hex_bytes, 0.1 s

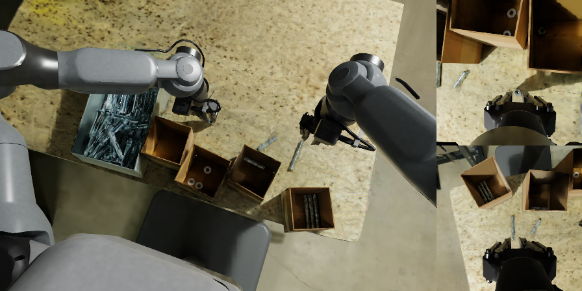R 228 852 251, 0 100 -1, -91 0 41, 21. L -24 982 353, 21 98 -5, -95 21 24, 25. Camera 1000, 0 96 27, 100 0 0

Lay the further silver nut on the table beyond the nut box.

800800800800800800C2D7F97F27D2800800800ADA
